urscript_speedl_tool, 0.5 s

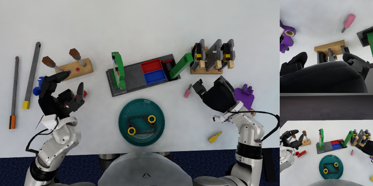R 263 613 149, 19 77 61, -93 -5 36, 82, tips -18 32 125, -20 126 123, -48 41 56. L -173 451 126, 57 -6 82, -82 -8 57, 38, tips 10 53 125, 11 99 132, 47 35 55. Camera 692, 1 98 20, 100 -1 0

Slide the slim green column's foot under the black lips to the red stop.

speedl(in_tool([0.000, 0.000, 0.000, 0.00, 0.00, 0.00]), a=5) # right
rq_move(16) # right
set_thumb([0.000, 0.000, 0.000]) # right
set_index([0.000, 0.000, 0.000]) # right
set_middle([0.000, 0.000, 0.000]) # right
speedl(in_tool([0.063, 0.066, -0.091, 0.15, 0.61, -0.18]), a=5) # left
rq_move(135) # left
set_thumb([0.000, 0.000, 0.000]) # left
set_index([0.000, 0.000, 0.000]) # left
set_middle([0.000, 0.000, 0.000]) # left
